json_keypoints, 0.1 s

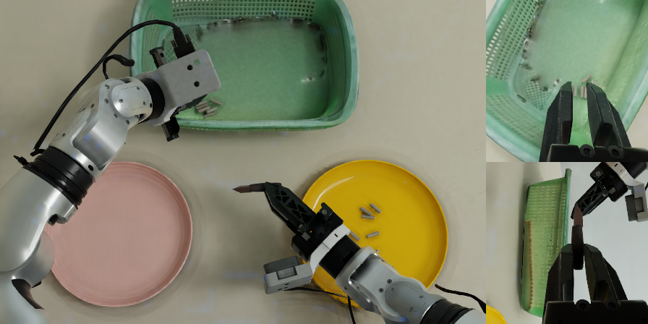R 305 -28 99, 63 78 -5, 6 2 100, 11. L 434 79 101, 53 -46 -71, -82 -48 -30, 14. Camera 81 -18 927, 30 3 -95, 11 -99 0
{"right": {"points": [229.8, -121.3, 105.2, 304.0, -28.3, 83.3, 305.9, -27.7, 113.8]}, "left": {"points": [370.8, 134.5, 186.5, 420.3, 70.7, 96.1, 448.4, 86.9, 106.5]}}

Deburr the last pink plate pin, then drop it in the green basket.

{"right": {"points": [229.7, -121.2, 105.2, 304.1, -28.0, 88.7, 305.4, -27.6, 108.6]}, "left": {"points": [371.2, 136.9, 187.2, 421.5, 73.6, 97.0, 449.2, 90.0, 107.2]}}
